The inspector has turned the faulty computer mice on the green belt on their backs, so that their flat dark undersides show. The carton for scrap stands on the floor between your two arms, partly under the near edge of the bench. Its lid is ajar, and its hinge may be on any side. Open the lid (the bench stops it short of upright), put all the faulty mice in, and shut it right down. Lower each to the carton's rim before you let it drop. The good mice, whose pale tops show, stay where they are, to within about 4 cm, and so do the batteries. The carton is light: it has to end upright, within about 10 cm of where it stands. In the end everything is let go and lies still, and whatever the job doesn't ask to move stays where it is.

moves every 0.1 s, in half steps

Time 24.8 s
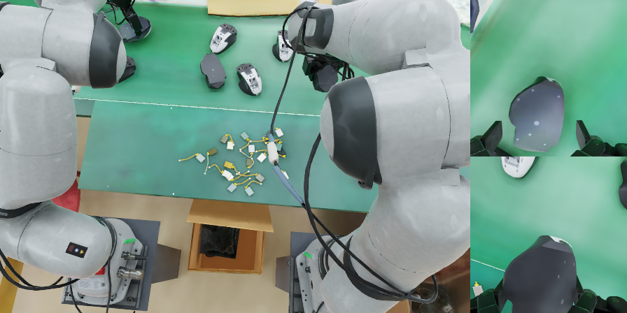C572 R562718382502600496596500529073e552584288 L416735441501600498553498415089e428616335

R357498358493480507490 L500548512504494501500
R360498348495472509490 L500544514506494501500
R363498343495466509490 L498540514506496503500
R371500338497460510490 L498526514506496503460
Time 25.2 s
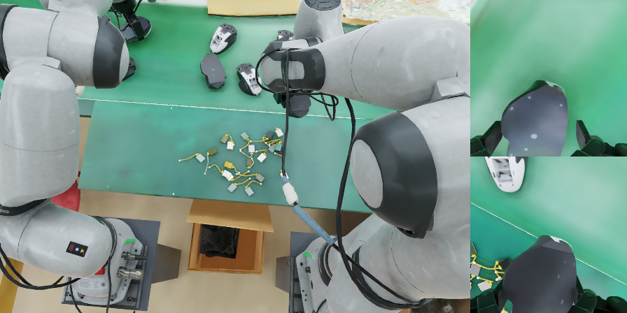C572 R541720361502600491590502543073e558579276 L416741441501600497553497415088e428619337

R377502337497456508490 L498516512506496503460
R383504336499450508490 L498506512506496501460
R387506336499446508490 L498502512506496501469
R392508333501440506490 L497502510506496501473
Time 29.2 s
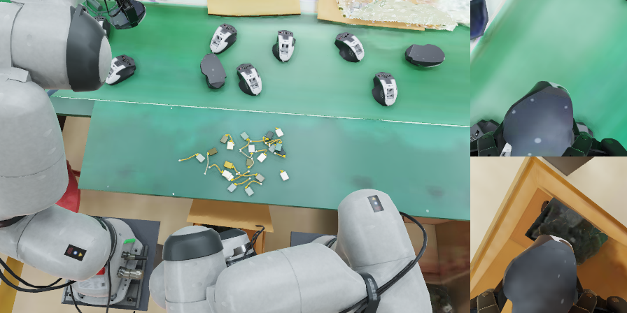C572 R486824266508599515450491586073e485655241 L418717435500600500555500416072e428603325

R508518511
R507518509
R505514505
R502508500
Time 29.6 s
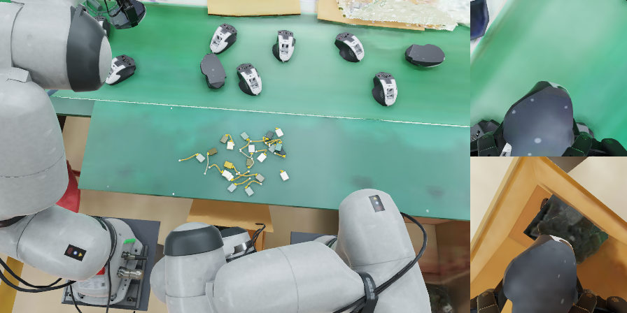C572 R487826268509598515450492586073e485657243 L418717436500600500555500416072e428603325

R499504494
R499502492
R499502492
R499502494
R501502494
R501502494
R501502494
R501500494
R501500494
R501500494
R501500496
R501500496
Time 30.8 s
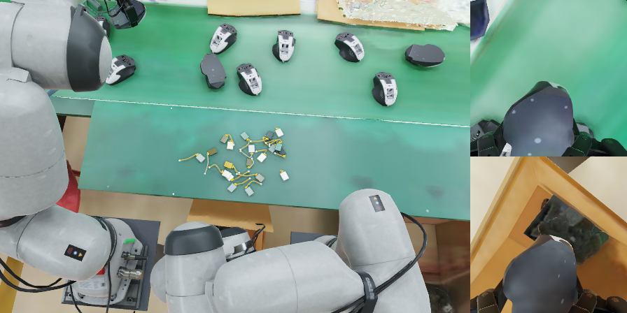C572 R487826268509599514450492586073e485657243 L418717436500600500555500416072e428603325

hold
hold
hold
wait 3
R500500500500500500517
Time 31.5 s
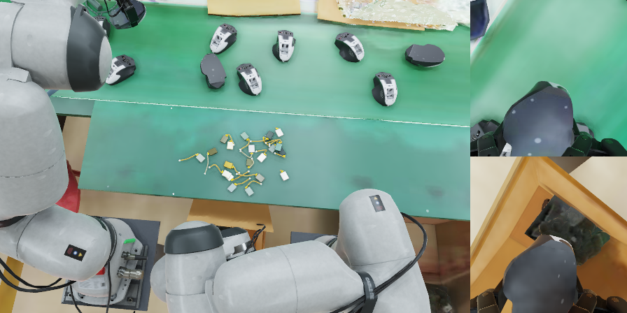C572 R487826268509599514450492586073e485657243 L418717436500600500555500416072e428603325

R500502500500500500517
R500500500500500500517
R498500500500500500510
R499474492498494498500
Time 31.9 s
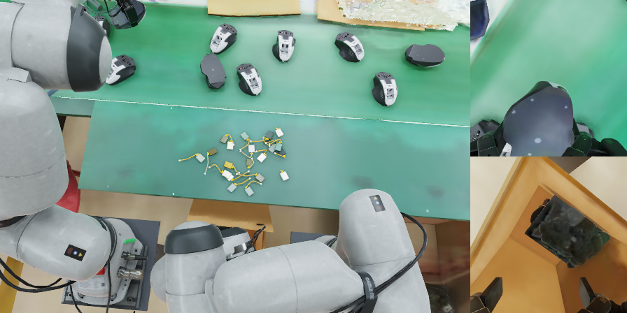C572 R487826268509599514449493586090e485657243 L418717436500600500555500416072e428603325

R498450482497488496500
R496392468493478493500
R498338458490470487500
R504290459488466486500
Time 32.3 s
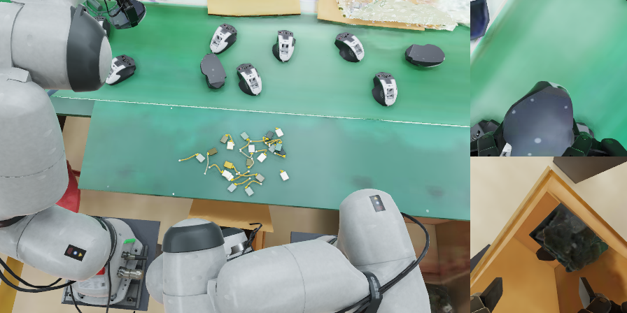C572 R484817263509599511439496579090e486646244 L418717436500600500555500416072e428603325

R511260466490466483500
R520246485490470485500
R528242500490472485500
R536248525490478489500
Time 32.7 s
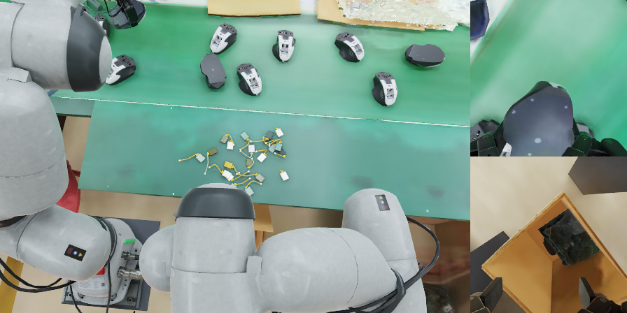C572 R481786261512599507427504569090e497614253 L418717436500600500555500416072e428603325

R539256549493482493500
R545270581497492496500 L513500480498504498490
R550284602500498500500 L529500460496506499490
R569308620502510502500 L559500415494514499490
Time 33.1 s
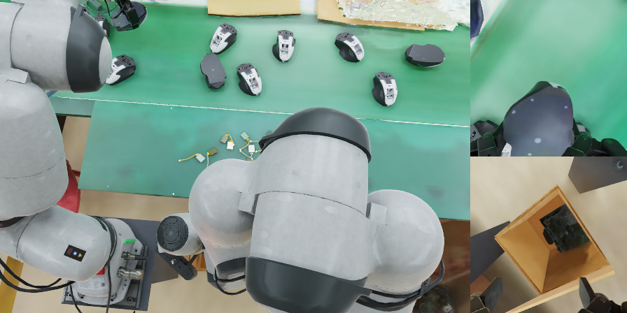C572 R482755274512599505425506565090e524588265 L420718433499600499554499416072e429601324

R586328627501516504500 L586498379494518499490
R609358632500526502500 L606496348494524497490
R621380633498532502500 L616494327494526497490
R633406633496540503500 L612492317493528495490
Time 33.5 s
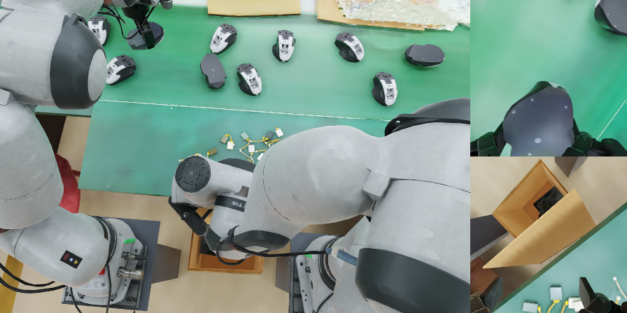C572 R494735298511599504433505575090e549577263 L435719413498600495543496410072e431593313

R637424631495544505500 L605490312493528495490
R641444628494548503500 L599490313495530495490
R640458624492550503500 L595492313497532494490
R640472622492552501500 L592492316497534492490
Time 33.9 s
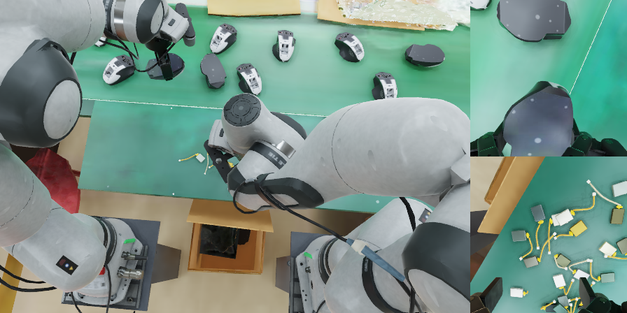C572 R516727321510600500454504589090e562575261 L452719386498600491528491404072e429584299

R638480624492552501500 L590494316499534492490
R637484629492552499500 L586494317501534492490
R635490631490550497500 L582494319501536494490
R637496633490548497500 L580494319503538494490
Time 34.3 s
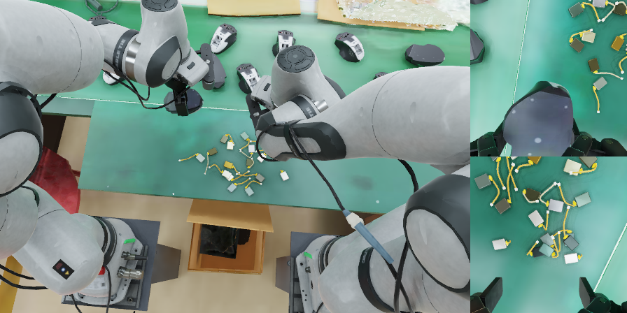C572 R539723342508600497478505598090e565576265 L466721359499599489509489401072e424578285

R637502633490546497500 L578494322503538494490
R639504632489542495500 L576496322503540494490
R641504630489538495500 L573498322505540493490
R643502628492534497500 L573506322505542491490
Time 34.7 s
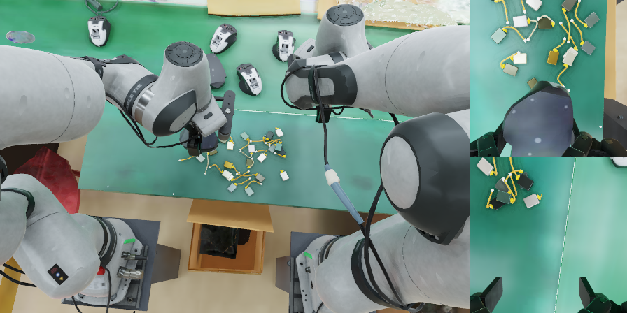C572 R563721362507600494500506600090e564578276 L478722331498599490486490402072e420576274

R645500628494530499500 L573510322503542492490
R648500623494526501500 L568518331501540492490
R650498621494522501500 L563524344501538492490
R653496616496518503500 L552522380499530494490
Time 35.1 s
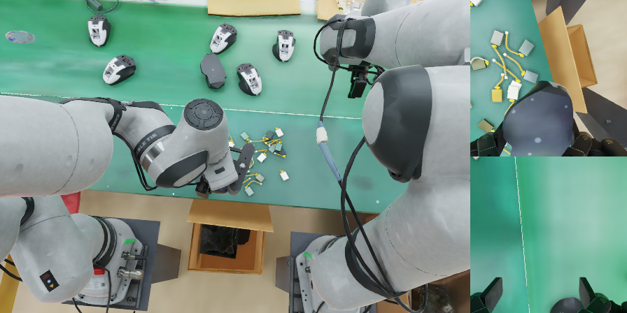C572 R588719379507600493514506599090e563583289 L487725305499600491464492407072e418575267

R653494616499514504500 L540520412499522494490
R655494612499508504500 L530512453499512496490
R656494610501504506500 L521506479
R654498610501502508500 L517504494
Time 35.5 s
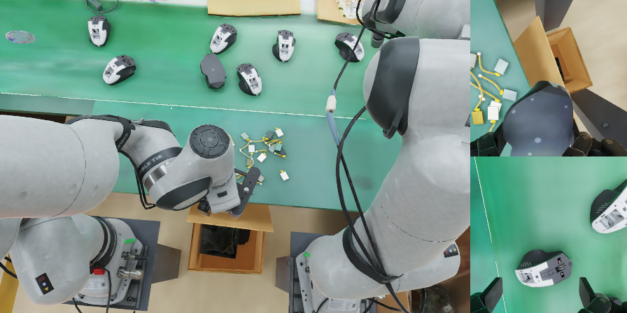C572 R617716393506600495518504598090e569591302 L489727296499600492456493410072e419575266

R651504613503500510500 L518502498
R645516613503500510500 L518502498
R639526614503500510500 L518502498
R620548609503498510500 L518502498
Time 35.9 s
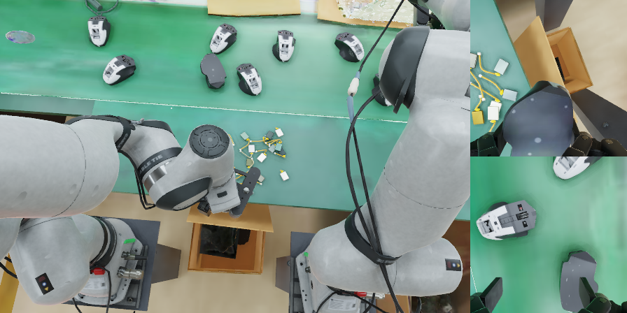C572 R644716405504600498519501598090e580603313 L489727296499600492457493410072e419575266

R605566607503498510500 L516502498
R565578590503498508500 L516502498
R532580574501498508500 L514502500
R498558557501498508500 L512500502
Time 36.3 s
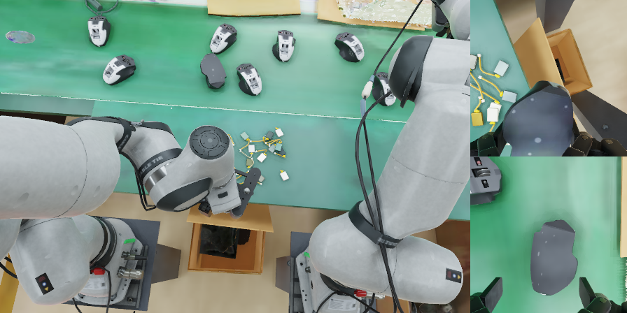C572 R659727413503600500519500598090e590618321 L489727296500600492457493410072e419575266

R478530547501498506500 L512500502
R469508539501498506500 L512500502
R466496531501498508500 L512500502
R467494525501500508500 L512500502
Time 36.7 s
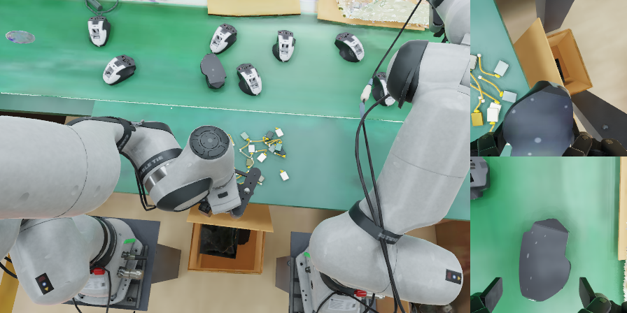C572 R660729416503600500518500598090e592623323 L489727296500600492457493410072e419575266

R467496523501500508500 L512500502
R467500521501500508500 L510500503
R466502519501500508500 L506500501
R466502519501500508500
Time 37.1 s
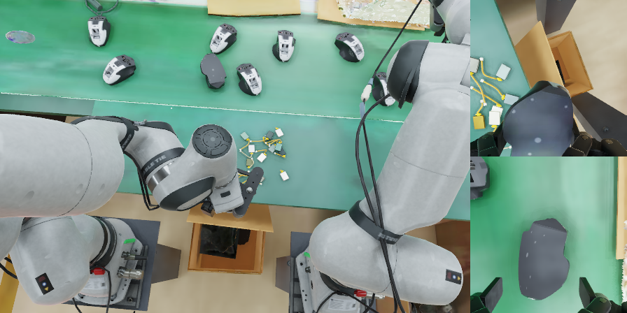C572 R660729416503600500518500598090e592623323 L491727296500600492457493410072e420575266

R466502519501500508500
R466502519501500508500
R466502519499500508500
R472500518
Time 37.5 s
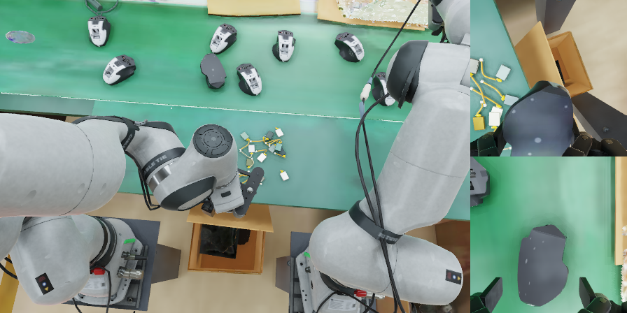C572 R658729417501600500518500598090e592623323 L491728296500600491457492410072e421575267

R482500513
R489502510
R491502507
R491502507
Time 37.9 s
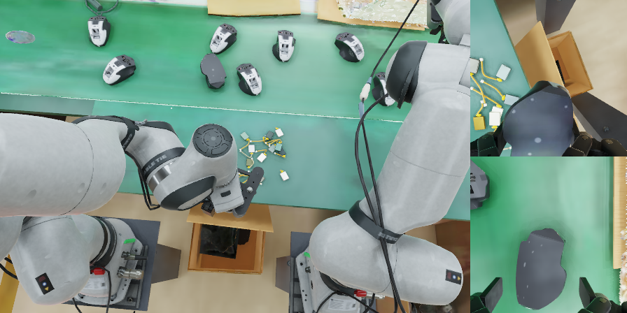C572 R657729417500600500518500598090e592624324 L491728296500600492457492410072e421575267

R491500507
R491500505
R491500505
R491500505
R491500505
R491500505
R491500505
R493500505
R495502505
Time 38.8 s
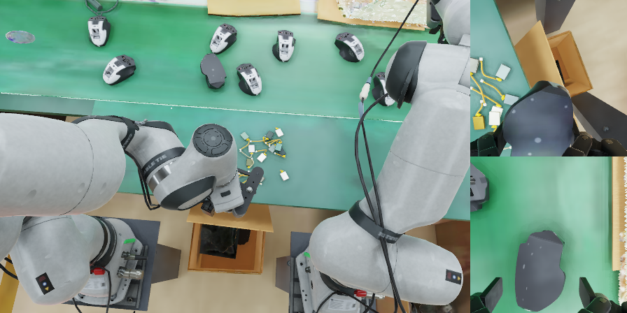C572 R656729418499600500518500598090e592624324 L491728296500600491457492410072e421575267

R496502503
hold
hold
hold
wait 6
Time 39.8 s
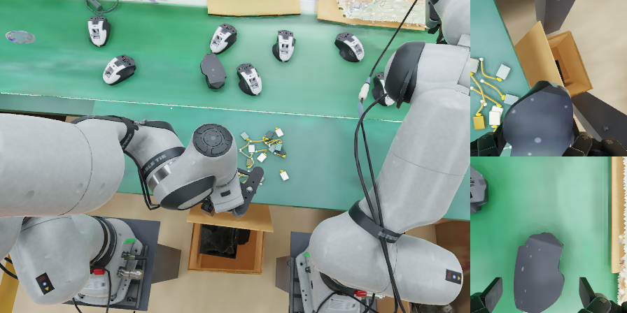C572 R656729418499600500518501598090e592624324 L491727296500600491457492410072e420575266

R503514494500496498500 L503510481498504500490
R507528489500490498500 L507520463498508500490
R507542489500490498500 L517546419496520499490
R507552491502490498500 L526570383496530499490
R507554495504492497500 L533600360498536498490
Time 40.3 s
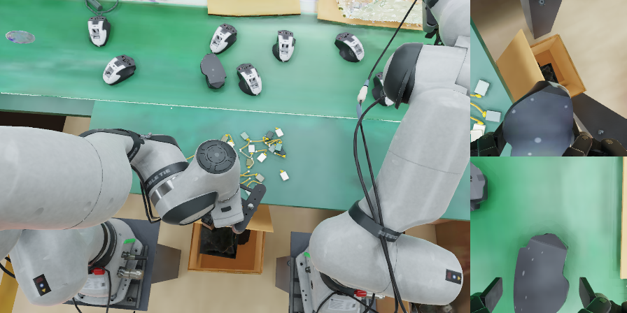C572 R656734417499600498516502599090e592626325 L492731285499599489448490415072e425576266

R506552497504494497500 L532622354500540498490
R504548499504494499500 L528646365502540498490
R502544502504494499500 L521664376501538496490
R503530504506494501460 L516684399505534495490
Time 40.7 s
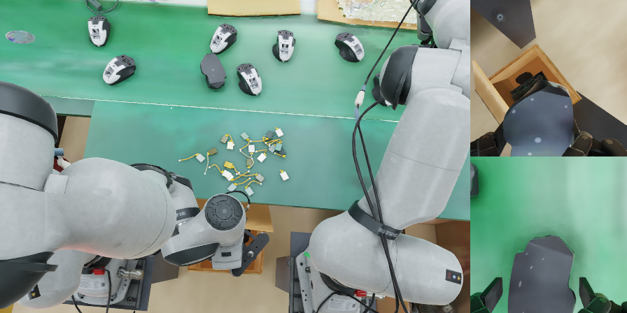C572 R656741416500600497516503599088e592629326 L495748265499600491432493427072e446582268

R505518503506494501460 L511700416507532495490
R505510505506494501460 L503714445512524496490
R505504505506494501468 L496722470516514498490
R505504505506494501473 L494720499518500500490
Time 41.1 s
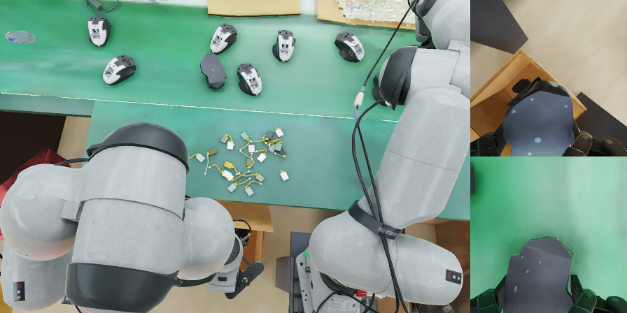C572 R656743416500600497516503599073e592630326 L493773255499600495424496436072e474603265

R505506505506494501473 L494716515520490501490
R505486505506494501473 L496702531522480501490
R503468504506494501490 L499688538524474499490
R500432502506494501490 L500670542526472496490
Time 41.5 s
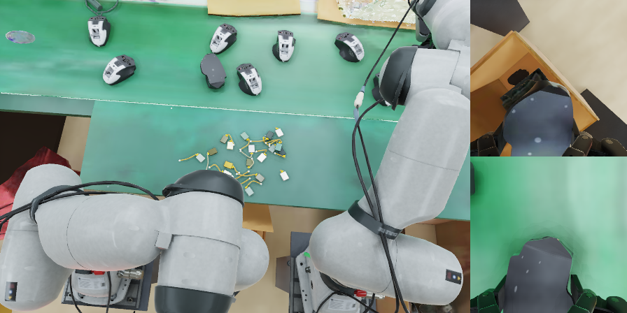C572 R656742417501600498516502599072e592629326 L491798258495600503430499429072e490629258

R497400496506494501490 L500656546526470496490
R487374480504494501490 L501640548524470495490
R476362461 L501628550524470495490
R470384446498494502490 L500608546521474493490
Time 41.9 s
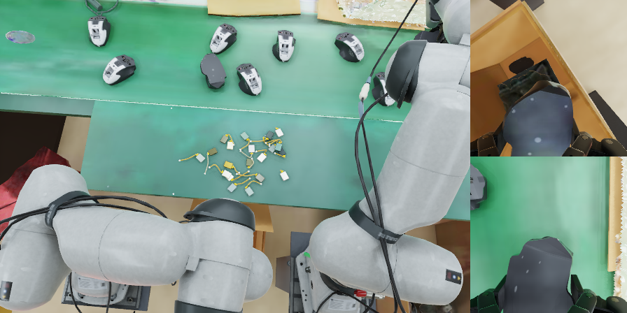C572 R656726419500600501516498599072e591622323 L490816262493599511441505419072e493647252

R465412436496494501490 L500592544520478495490
R468450444496494501490 L503566534516486496490
R475478451496494499490 L504544526512494496490
R484492460496494499490 L503526520510498497490
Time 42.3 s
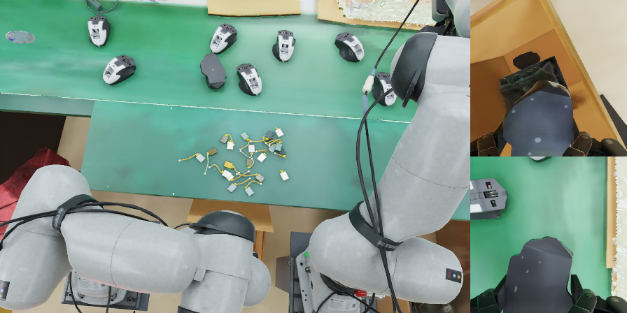C572 R652718415499600501516499599072e589614319 L490824265493599515447509415072e493656249

R491496467495494497490 L500516518508498497490
R496494474497494496490 L497512519508498497490
R497492478497494496490 L497512519508500497490
R497490478499494496490 L495512519508500499490
R499490480499494496490 L495512519508500499490
R499490480499494496490 L495512519508500499490
R499490480499494496490 L495512519506500499490
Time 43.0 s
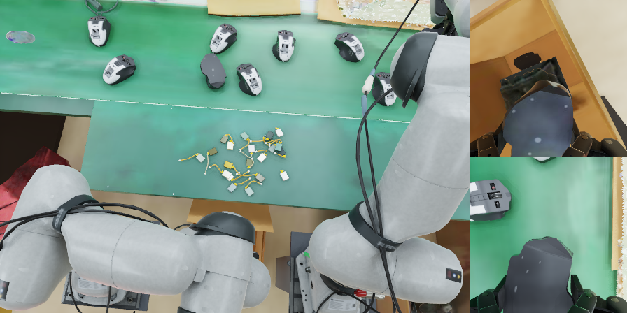C572 R652719414498600500516500599072e589613319 L491824265494599515448510415072e493657248

R497490480499494496490 L495512519506500499490
R497490480499494496490 L496512515506500499490
R498492482 L497510510
R498494484 L497508510
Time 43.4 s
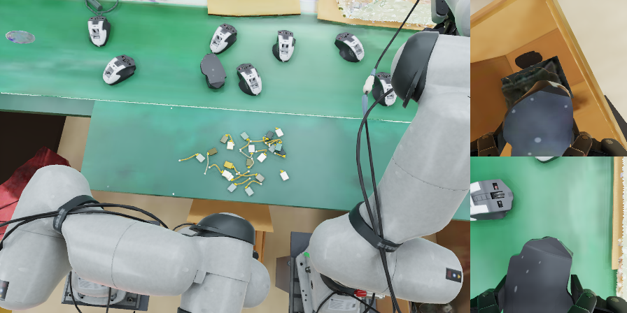C572 R652718413499600500516500599072e588612318 L491825266494599516448510415072e493657248

R498498484 L497508510
R498500486 L495508511
R498500486 L495508511
R498500486 L495508511
R498500486 L495508511
R498500486 L495508511
R498498488 L497508508
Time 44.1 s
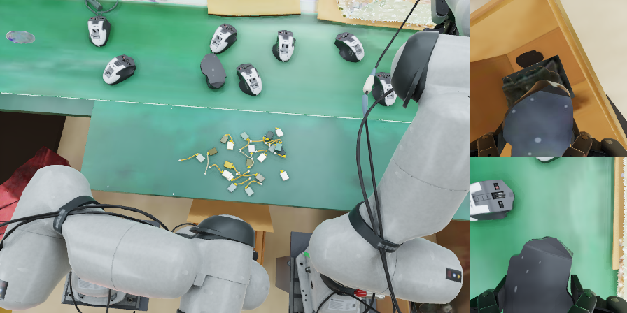C572 R652718413499600500516500599072e588612318 L490825267494598517448511415072e493658247

R498498488 L499506506
R496498488 L500504502
R499498490
R499500490
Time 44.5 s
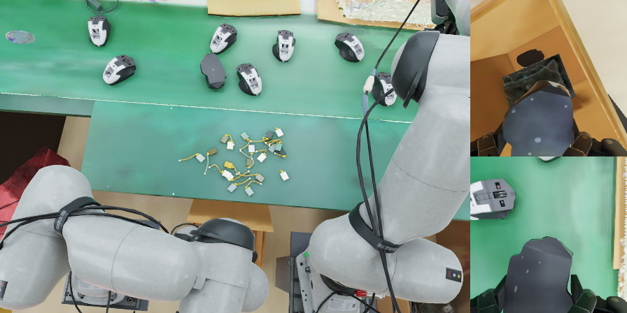C572 R652717412499600500515500599072e588611318 L490826267494598518448512415072e493659246

R499500492
R499500492
R499500492
R499500492
R499500492
R499500494
R499498494
R497498494
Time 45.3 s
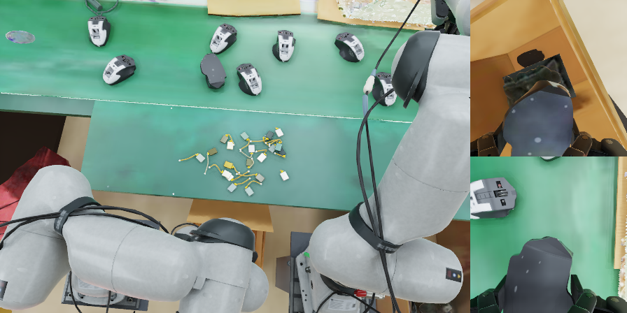C572 R652717412500600500515500599072e588611318 L490826267494598518448512415072e493659246

R497498494
R497500496
R497500496
R497500496
R497500496
R497500496
R497500496
R497500496 L500500502500500498517
L500502502500500498517
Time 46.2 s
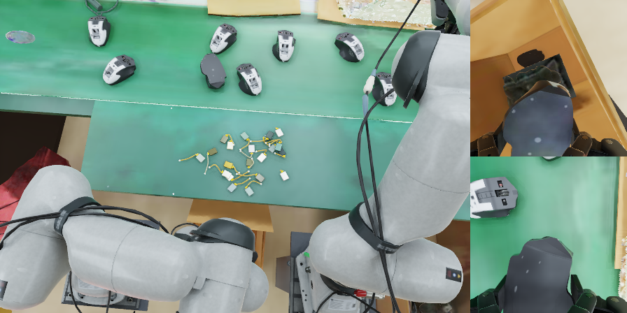C572 R652717411500600500514500599072e588610317 L490826267494598518448512415076e493659246

L500500502500500498517
L500500500500500500509
L503480492496510501500
L506460485494520503500
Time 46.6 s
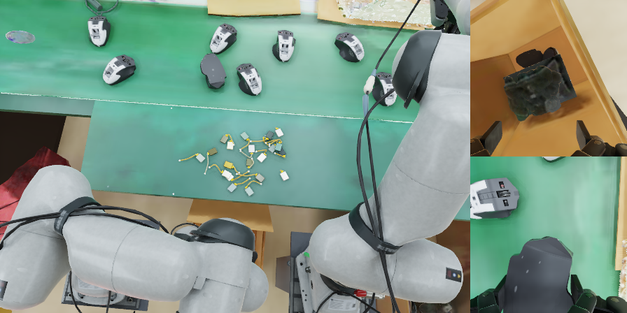C572 R651717411500600500513500599072e588610317 L490826267494598518447512416089e493657246

L512410468489542506500
L516364457483558510500
L520318457481566511500
L517290461479566511500
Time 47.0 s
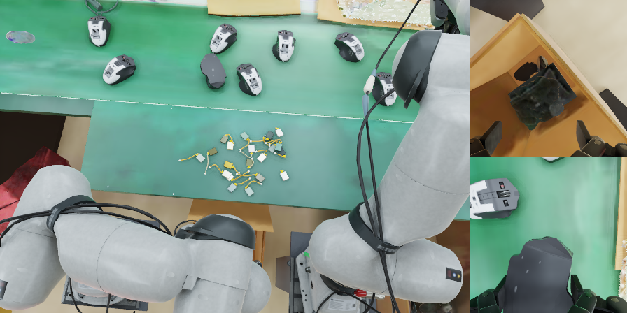C572 R651717411500600500513500599072e588610317 L496812261498599513428507431089e491644247

L507274477479558511500
L499268492479548511500
L494268515481534507500
L492272531482520504500
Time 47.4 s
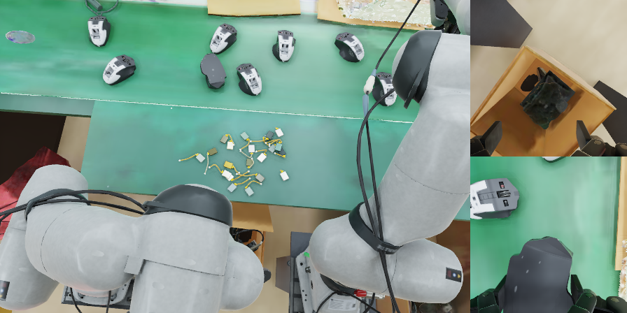C572 R651717411500600500513500599072e587610317 L501784259499600505415502447089e481614253

R481500491498500500490 L491278554484504500500
R459502481 L489284566486490498500
R411500458494498501490 L486296587488472498500
R370498435490496501490 L482306601488460498500
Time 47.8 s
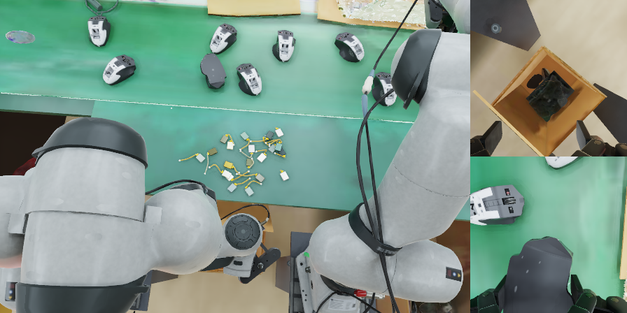C572 R646718409500600498511502599072e585607315 L505756270501600499421500439089e459590265

R335494416488496502490 L476328622490440497500
R317492402488494500490 L474346635490424499500
R316490392490492499490 L468376648492406501500
R318490384492490501490 L463402658492396503500
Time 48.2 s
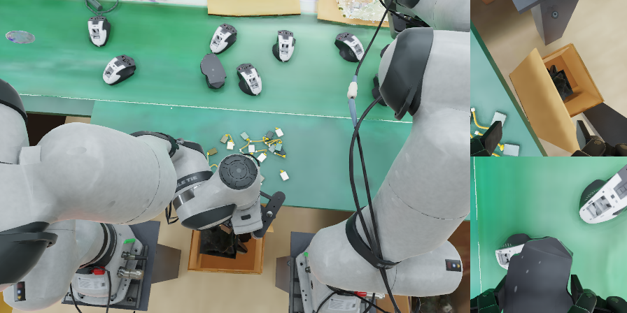C572 R620719398500600492504508600072e575596307 L505735291504600495453498412089e437578271

R326492379494488501490 L460432663495388505500
R334492375494484501490 L462454665495384507500
R337492373496482501490 L466470664497382508500
R341492374496478503490 L468478666497382510500
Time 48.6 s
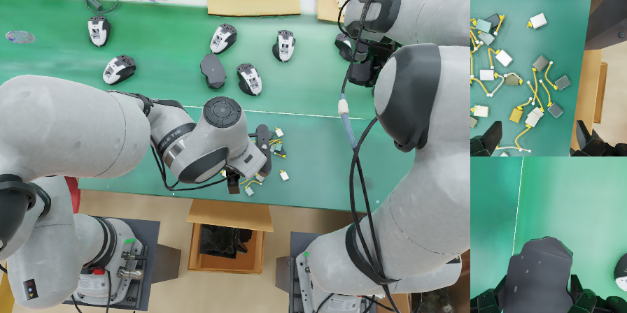C572 R593719382500599487491513599072e569586294 L500728316506600496512495401089e429577276

R343492374498476502490 L469482668496382513500
R347492374498472502490 L467486672496382513500
R351492371500468502490 L465486674496382513500
R355492371502466502490 L466486676496380513500
